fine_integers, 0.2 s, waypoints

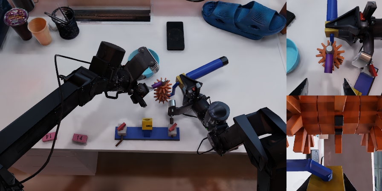R 465 -91 92, 85 53 -1, 0 1 100, 34. L 394 25 187, 38 -60 -71, -84 -54 1, 39. Camera 17 -3 843, 46 5 -89, 5 -100 -3
46489,-9081,9225,8884,16171,15985,3397,39434,2540,18736,22829,-12480,9387,3853

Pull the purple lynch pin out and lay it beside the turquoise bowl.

46488,-9081,9237,8825,16127,15984,2406,40656,357,15232,22862,-12531,9346,3805
